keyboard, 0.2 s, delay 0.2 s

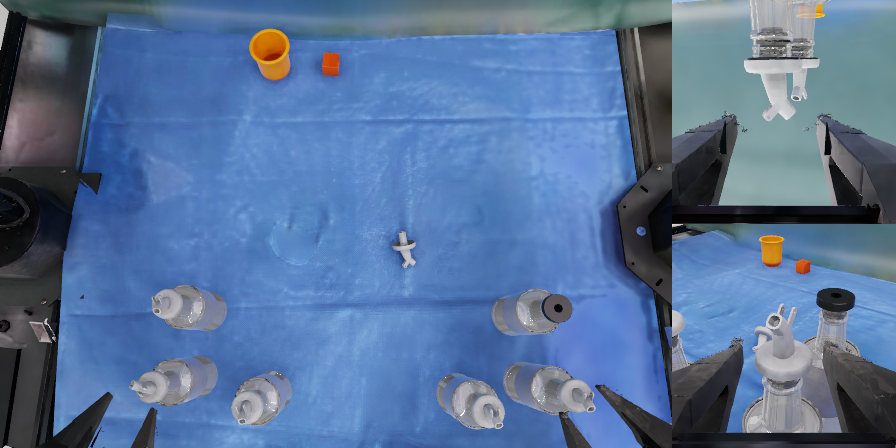R 236 515 -67, -55 0 84, 84 0 55, 42. L -225 489 -70, 30 37 88, -94 -2 33, 42. Camera 680, -3 97 24, 100 4 0

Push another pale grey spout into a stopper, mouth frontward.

L> d1 r9 w2 k8 j2
